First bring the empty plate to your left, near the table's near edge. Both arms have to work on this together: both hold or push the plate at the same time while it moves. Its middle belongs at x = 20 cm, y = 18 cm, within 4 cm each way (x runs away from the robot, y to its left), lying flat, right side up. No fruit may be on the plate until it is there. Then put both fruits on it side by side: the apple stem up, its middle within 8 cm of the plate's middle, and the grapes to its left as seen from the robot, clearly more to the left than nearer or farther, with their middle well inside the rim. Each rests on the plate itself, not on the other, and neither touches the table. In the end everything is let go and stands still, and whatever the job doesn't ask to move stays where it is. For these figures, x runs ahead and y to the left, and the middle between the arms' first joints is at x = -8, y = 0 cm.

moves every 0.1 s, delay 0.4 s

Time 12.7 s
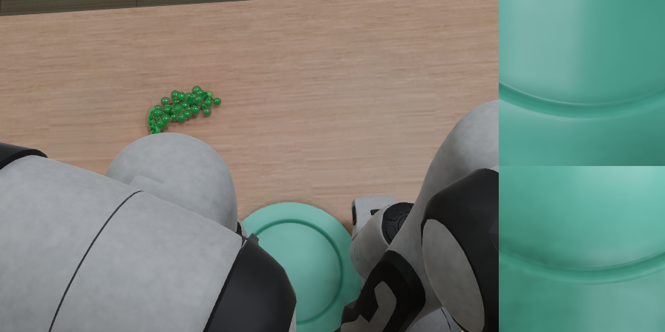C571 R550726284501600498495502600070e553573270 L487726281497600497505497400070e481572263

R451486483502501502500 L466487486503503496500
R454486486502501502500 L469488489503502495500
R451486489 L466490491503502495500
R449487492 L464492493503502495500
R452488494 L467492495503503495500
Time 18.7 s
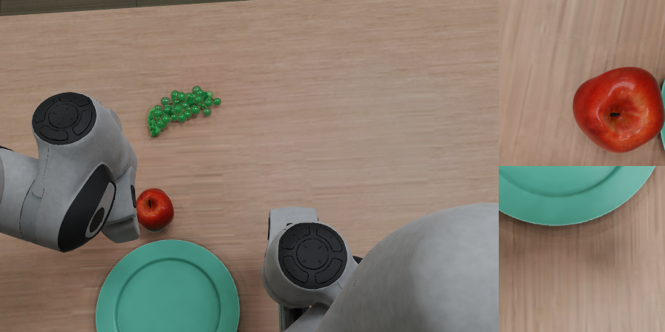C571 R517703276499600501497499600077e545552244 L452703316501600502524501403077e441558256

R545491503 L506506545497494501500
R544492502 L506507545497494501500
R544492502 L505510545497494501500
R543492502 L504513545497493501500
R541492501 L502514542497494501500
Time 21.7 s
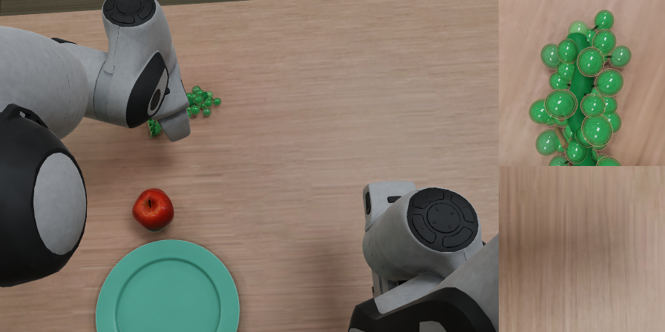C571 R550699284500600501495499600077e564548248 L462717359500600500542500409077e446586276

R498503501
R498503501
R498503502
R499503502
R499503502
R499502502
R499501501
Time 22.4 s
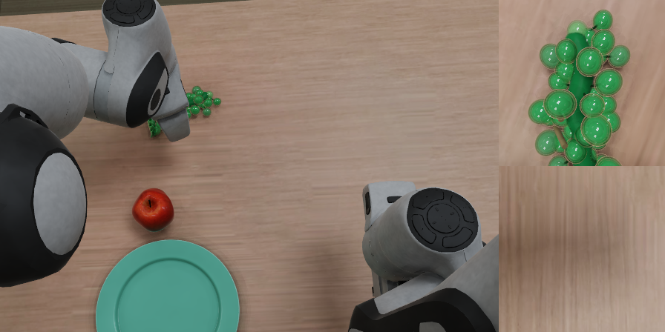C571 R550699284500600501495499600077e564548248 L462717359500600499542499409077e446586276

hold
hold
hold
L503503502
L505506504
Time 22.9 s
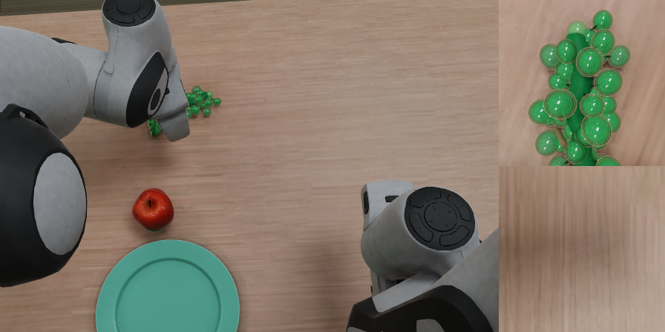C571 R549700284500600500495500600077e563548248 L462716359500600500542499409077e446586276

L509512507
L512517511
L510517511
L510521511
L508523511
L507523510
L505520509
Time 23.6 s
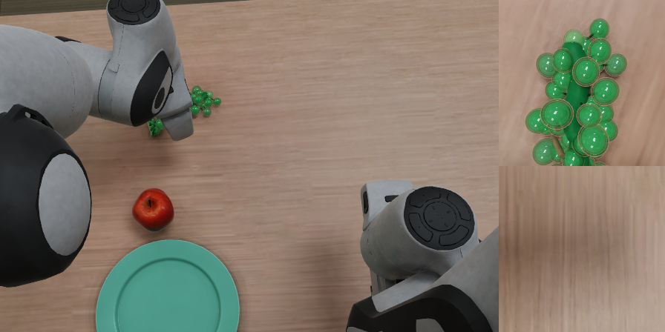C571 R549700284500600500495500600077e563548248 L464717359500600499541499409077e447586276

L503519509
L502518508
L501518508
L501519507
L501520507
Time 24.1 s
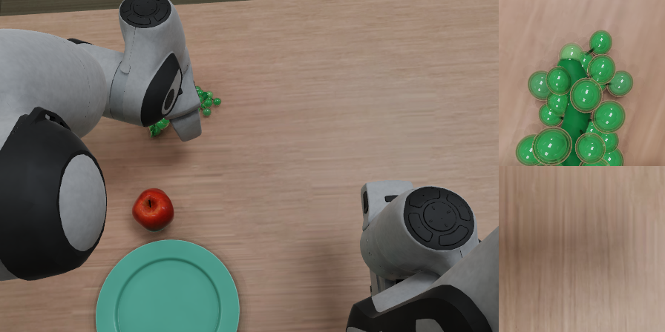C571 R549700284500600500495500600077e563548248 L467721360501600499540498408077e448591278

L500517507
L500514507
L499512506
L499510506
L500509505
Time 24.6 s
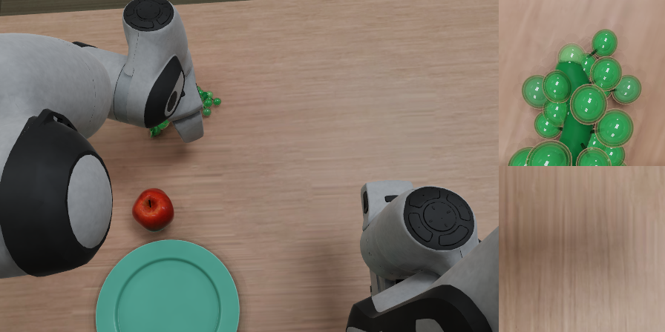C571 R549700284500600500495500600077e563548248 L468724361501600498540498408077e448594279

L500507504
L501504503
L500501502
hold
hold
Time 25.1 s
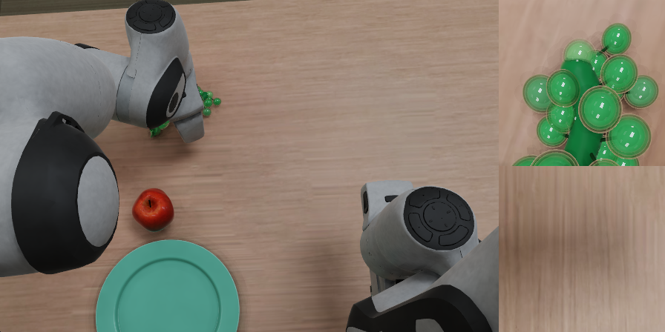C571 R549700284500600500495500600077e563548248 L467727362501600499541498409077e449596280

hold
hold
hold
L500499498
L500499498
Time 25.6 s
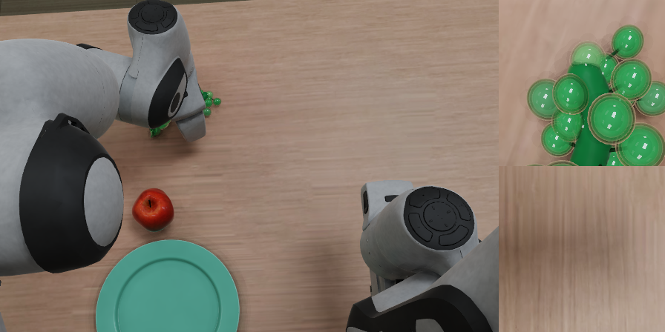C571 R549700284500600500495500600077e563548248 L468728363500600499542499409077e449598280

L499499498
L499499498
L500499498500500500495
L500499498500500500495
L500499498500500500493
L499499498500500500493
L499498499500500500493
L499498499500500500493
L499498499500500500495
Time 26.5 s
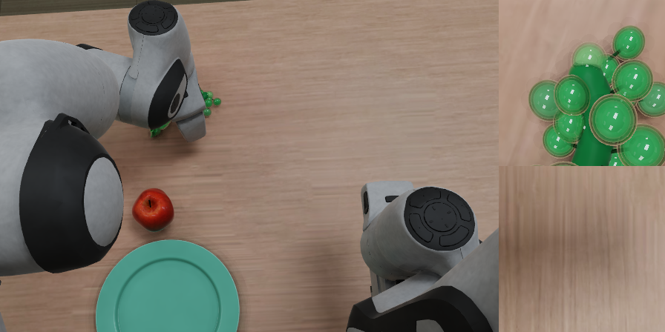C571 R549700284500600500495500600077e563548248 L468728363500600500542500409069e449598280

L499498499500500500493
L499498500500500500495
L500498500500500500495
L500499500500500500506
hold
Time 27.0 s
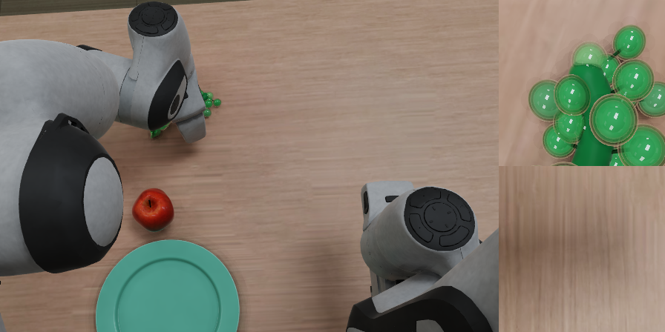C571 R549700284500600500496500600077e563548248 L468728363500600500542500409059e449597280

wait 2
L500485500500499500500
L500471500500497500500
L499450493500491500500
L499434485499486500500
L497432467498482500500
L496434450497479499500
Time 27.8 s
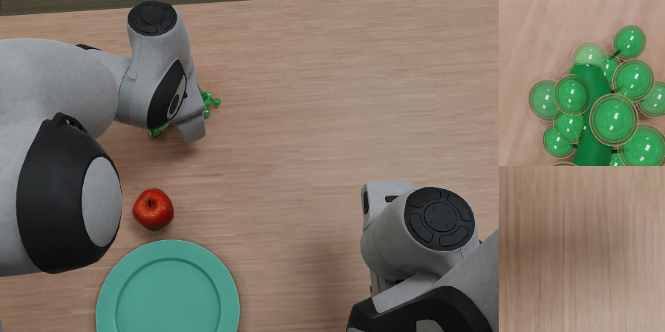C571 R549700284500600500496500600077e563548248 L467726363500600500542500409059e449595279

L494452439496480499500
L493467436497482499500
L493479438498483499500
L495489455499488499500
L496493458500488499500
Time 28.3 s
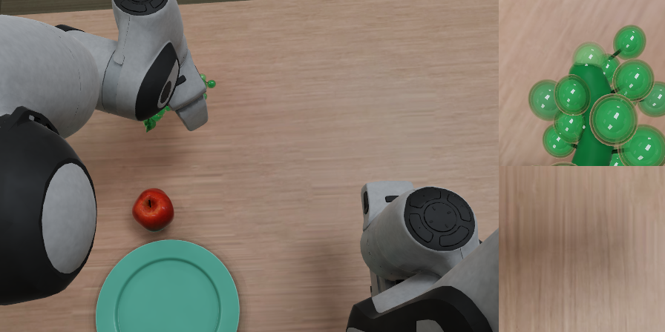C571 R549700284500600500496500600077e563548248 L467707358499600502558502418059e449579273

L497495459500488499500
L496496455500486499500
L498496465500490499500
L498495464501489499500
L498494463501488499500
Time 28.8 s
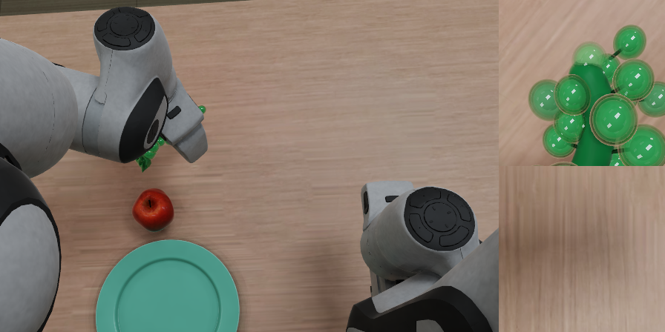C571 R549700284500600500496500600077e563548248 L465700339499600499571500430059e450564263

L497495458501486500500
L498495468501489500500
L498495466501489500500
L498494465501488500500
L497495459501487500500
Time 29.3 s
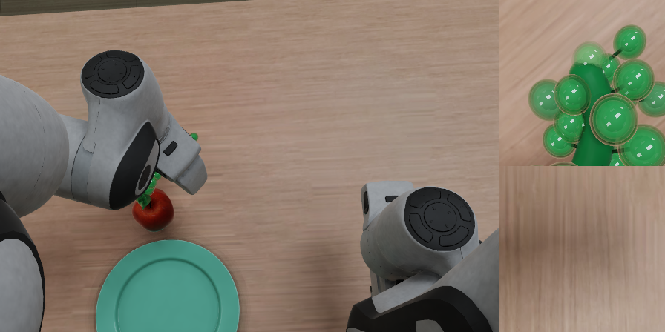C571 R549700284500600500496500600077e563548248 L463701323500600499580500440059e450559258

L498495470501490500500
L498494468501489500500
L497494467501488500500
L496495461501486500500
L498495471501490500500
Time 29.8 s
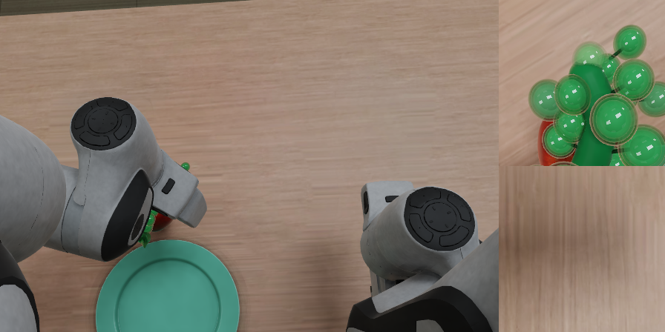C571 R549700284500600500496500600077e563548248 L462701308500600499588500452059e452554253

L497496469501489500500
L497497468501488500500
L496498462501486500500
L497498472501490500500
L497503472501490500500
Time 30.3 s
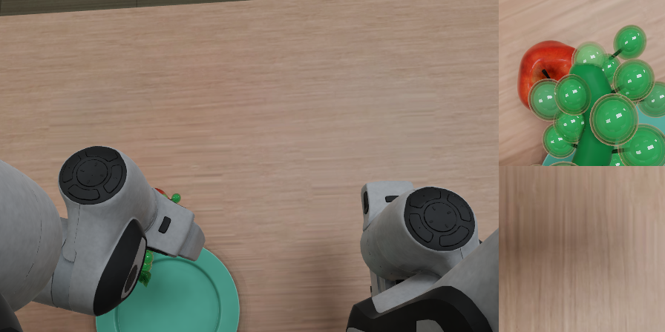C571 R549700284500600500496500600077e563548248 L461700294500600499594500465059e454550248

L496508472502488501500
L495514468501486501500
L497513477501490501500
L497524481500490501500
L497534486501489501500
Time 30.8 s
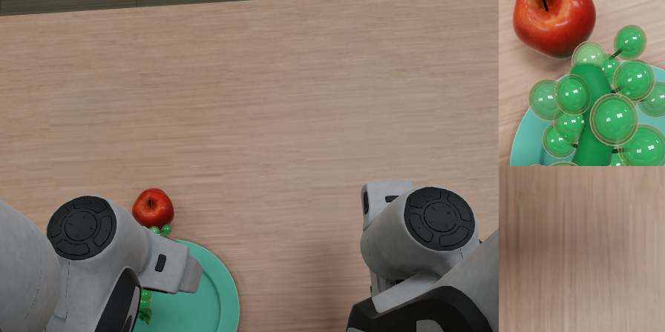C571 R549700284500600500496500600077e563548248 L460701280501600499598499478059e455549246

L497542487500487501500
L498539490500490501500
L500540496499493501500
L501538503500495501500
L501537508500496501500
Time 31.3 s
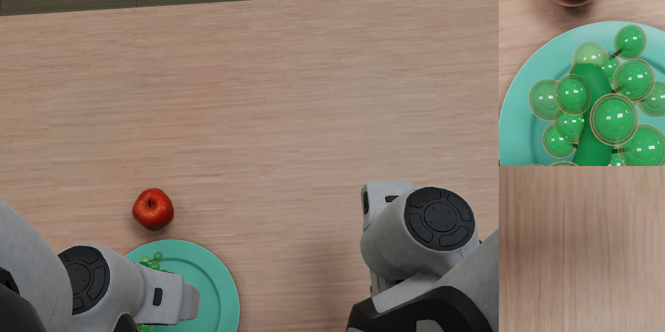C571 R549700284500600500496500600077e563548248 L458705269501600500600499492059e456552250

L501535510500496501500
L501532509500497501500
L501528509
L501525509
L501524509501498501500
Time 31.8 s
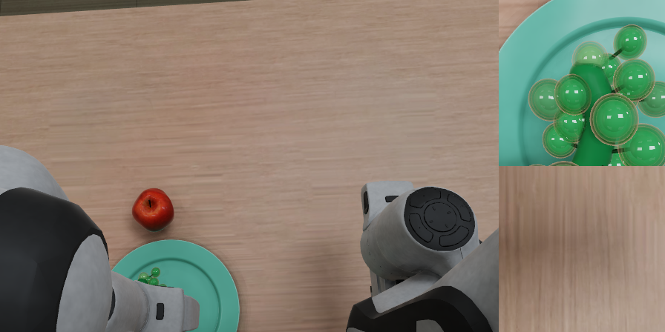C571 R549700284500600500496500600077e563548248 L458714264501600500600499500059e457563262

L501523509
L501523508500497501500
L501520508
L501517508
L501514509
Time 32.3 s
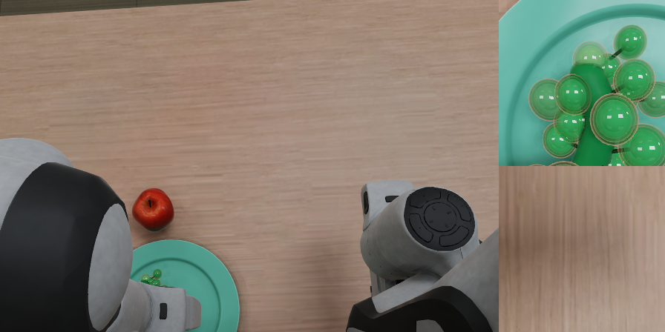C571 R549700284500600500496500600077e563548248 L458720264501600500600499502059e458570267

L500512509
L500511509
L500511509
L501511507
L500509504
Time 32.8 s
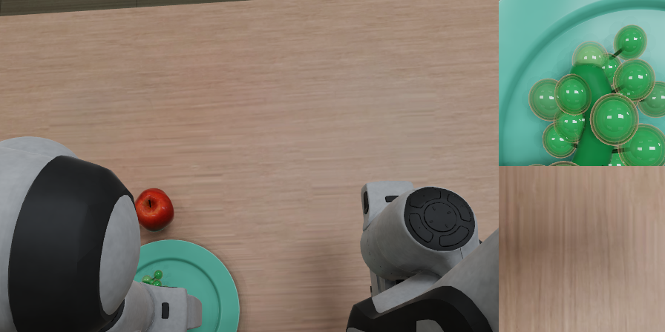C571 R549700284500600500496500600077e563548248 L458722264500600499600500504059e458573269

L499506502
L499502501
hold
hold
hold
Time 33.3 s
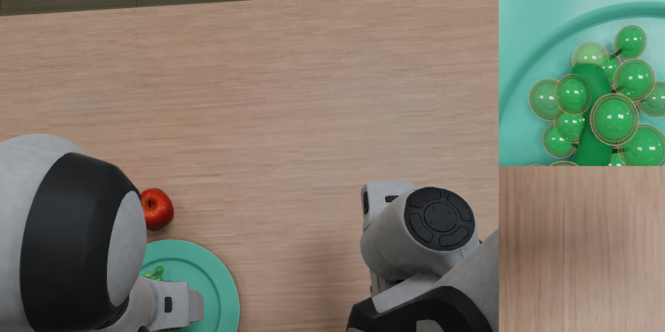C571 R549700284500600500496500600077e563548248 L459725266500600499600500506059e458575270

L499499500500501500520
L499499500500501500520
L499499500500500500514
hold
hold
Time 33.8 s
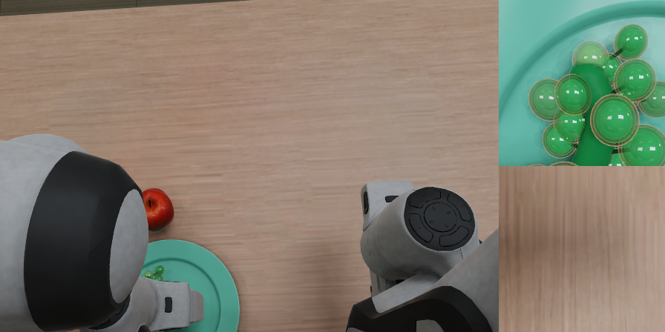C571 R549700284500600500495500600077e563548248 L458725266500600500600500505062e458576271

hold
hold
hold
L500494499
L500488499
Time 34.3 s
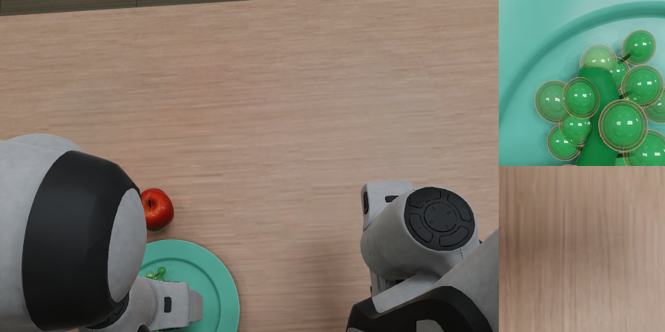C571 R549700284500600500495500600077e563548248 L458725266500600500600500504077e458575270

L500479499
L500469499
L501454501500495500500
L502442502499490500500
L505439510499483500500
L508440515499477499500
L511450524499474499500
L513459529499472499500
L515471533499472499500
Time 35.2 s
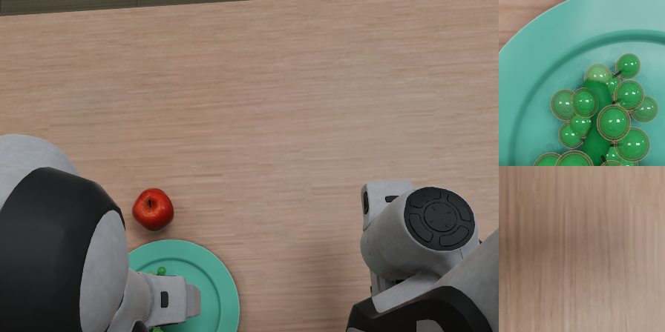C571 R549700284500600500496500600077e563548248 L458717268499600500600501509077e458566264

L518481537499472499500
L521489540499472500500
L521495542499472500500
L520500541498473500500
L517503537498475500500
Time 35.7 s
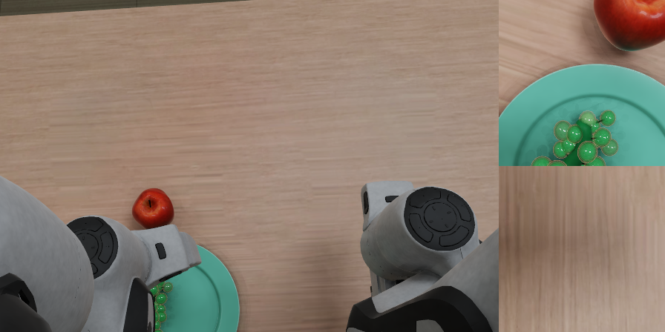C571 R549700284500600500496500600077e563548248 L460703279500600501592500538077e458551248

L514507531498478500500
L510511524498483500500
L509514518498487500500
L507515513498489501500
L507514510498491501500
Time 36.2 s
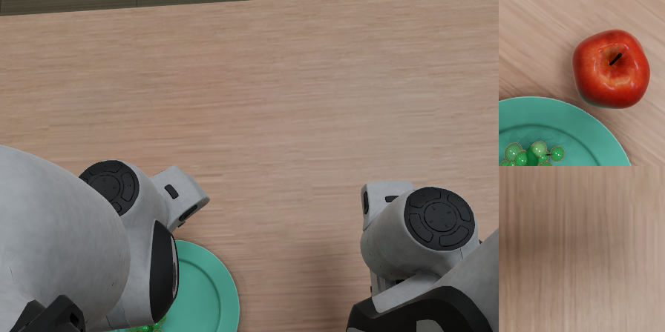C571 R549700284500600500496500600077e563548248 L465700294500600502576499565077e463550247

L507512509498492501500
L508510508498493500500
L507509508498494500500
L507509508498494500500
L507507506498495500500
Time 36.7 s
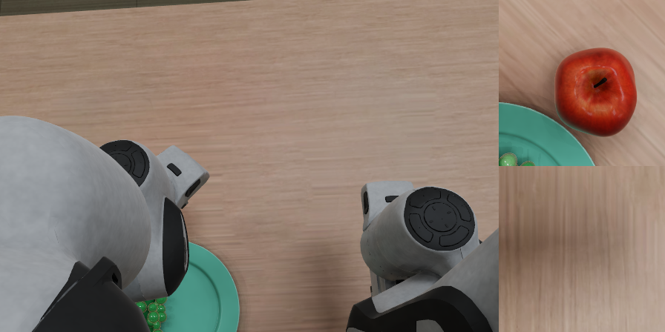C571 R549700284500600500496500600077e563548248 L466704300500600501567499574077e466554251

L506505504498495500500
L506503501498496500500
L506502500498497500500
L506501500
L506501500
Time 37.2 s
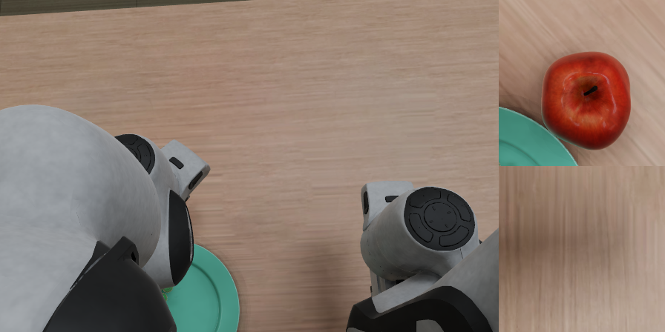C571 R549700284500600500496500600077e563548248 L467706303500600501564499577077e467557254

L505501500
L502501500
hold
hold
hold
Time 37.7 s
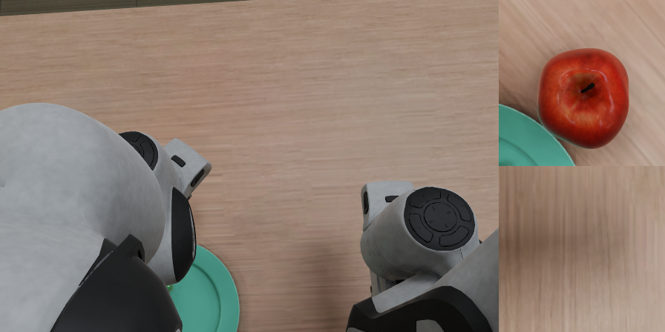C571 R549700284500600500496500600077e563548248 L468707303500600500562500579077e467557255

hold
L497502503
L494505505
L489509509
L485513512
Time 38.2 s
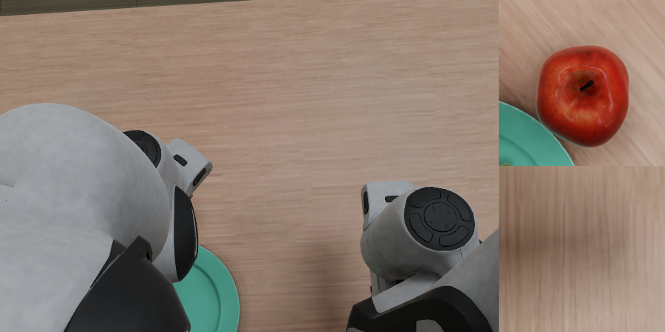C571 R549700284500600500496500600077e563548248 L468707303500600499561501579077e468558255

L482517514
L482520514
L488516511
L491516509501503499500
L494515508502503499500
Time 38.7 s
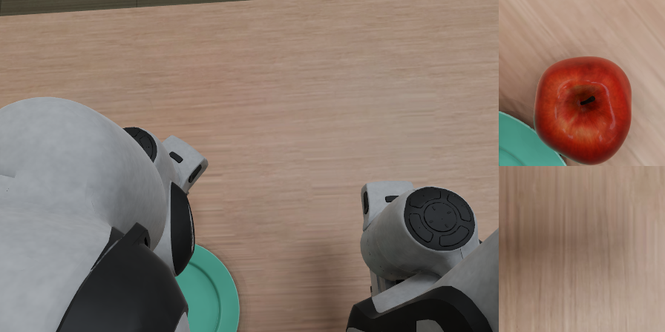C571 R549700284500600500496500600077e563548248 L466709305500600499560501580077e468560257

L495514508502503499500
L496511507502503500500
L497510506502504500500
L498510505503504500500
L498510504503504500500
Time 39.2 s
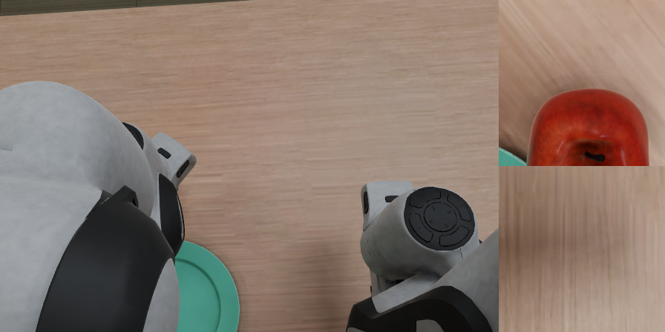C571 R549700284500600500496500600077e563548248 L461715308500600498559502581077e465564262

L498511504503503499500
L498511504503503499500
L497509504503503499500
L498506504503503500500
L498503503503503500500
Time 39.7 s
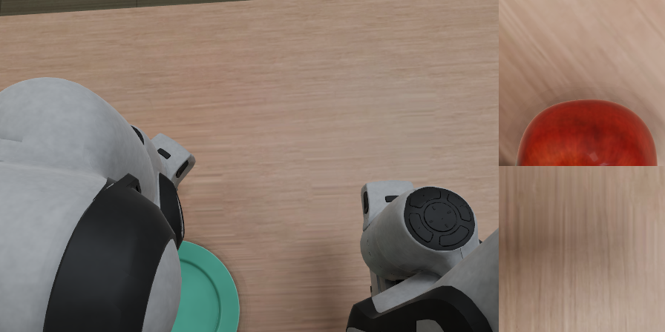C571 R549700284500600500496500600077e563548248 L461718308499600497559502581077e465567264

L499501503503504500500
L499500503503504499500
L500500503503503499500
L499500502502503499500
hold
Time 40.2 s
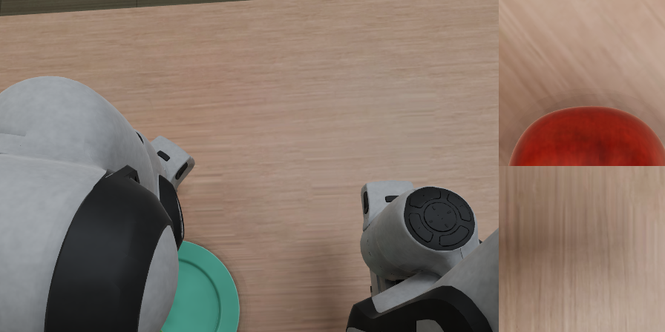C571 R549700284500600500496500600077e563548248 L460721309500600497559502581077e464570266

hold
hold
hold
hold
hold
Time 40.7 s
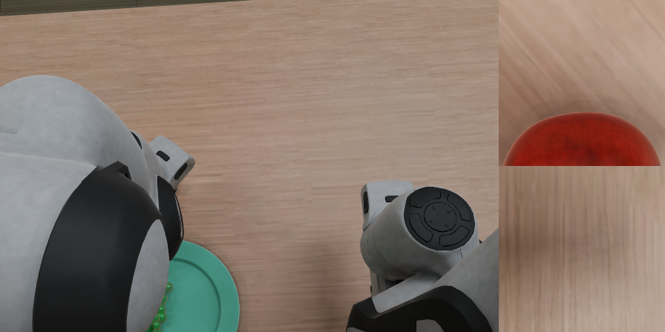C571 R549700284500600500496500600077e563548248 L460721310500600500561500579077e463570267

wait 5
L500499500500499501495
L500499500500499501495
L500499500500499501493
L500499500500499501493
L500499500500499501495
